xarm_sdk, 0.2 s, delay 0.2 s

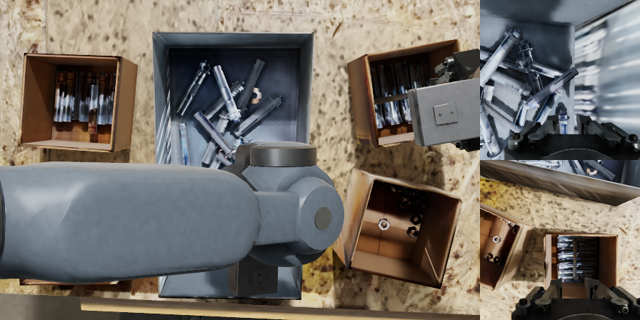R 408 -217 167, 0 0 -100, 98 17 0, 28. L 311 66 39, 0 36 -93, 1 93 36, 23. Camera 394 -1 836, -7 0 -100, -1 -100 0
right.set_servo_cartesian([408.1, -217.3, 167.1, -180.0, 0.1, 100.0])
right.set_gripper_position(231)
left.set_servo_cartesian([310.9, 66.3, 38.7, 158.9, 0.0, 179.6])
left.set_gripper_position(189)

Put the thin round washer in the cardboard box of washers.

right.set_gripper_position(234)
left.set_servo_cartesian([312.3, 65.2, 47.5, 159.1, 0.1, 180.7])
left.set_gripper_position(193)
